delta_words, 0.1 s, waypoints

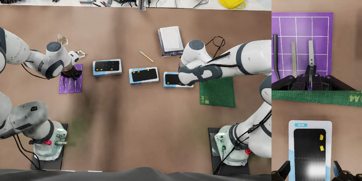R 285 1057 499, 1 100 -2, -1 -2 -100, 87. L -399 1095 514, -1 100 -2, 100 1 8, 8. Camera 1118, 0 93 36, 100 0 0

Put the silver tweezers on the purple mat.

R left 8 down 9 away 8 tipaway 2 open 1 L right 8 down 4 away 11 tipaway 1 close 8
